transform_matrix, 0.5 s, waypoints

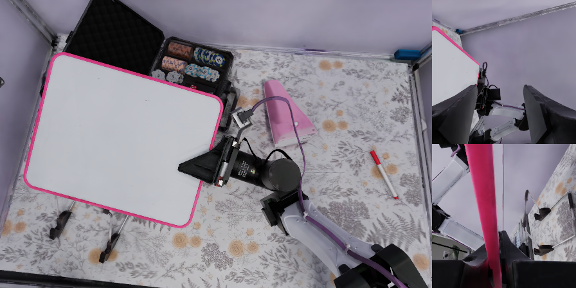R 335 76 211, 23 96 13, 35 4 -94, 3. L 421 391 375, 71 -70 9, -21 -8 97, 50. Camera 222 3 759, 28 2 -96, 7 -100 0
right matrix: 0.908 0.350 0.231 0.335 -0.261 0.041 0.964 0.076 0.328 -0.936 0.129 0.211; gripper: 0.003
left matrix: 0.673 -0.212 0.708 0.421 0.709 -0.085 -0.700 0.391 0.209 0.974 0.093 0.375; gripper: 0.050

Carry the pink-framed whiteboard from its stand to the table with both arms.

right matrix: 0.964 0.223 0.146 0.343 -0.171 0.095 0.981 0.063 0.204 -0.970 0.129 0.203; gripper: 0.000
left matrix: 0.671 -0.225 0.707 0.421 0.707 -0.092 -0.701 0.392 0.223 0.970 0.097 0.267
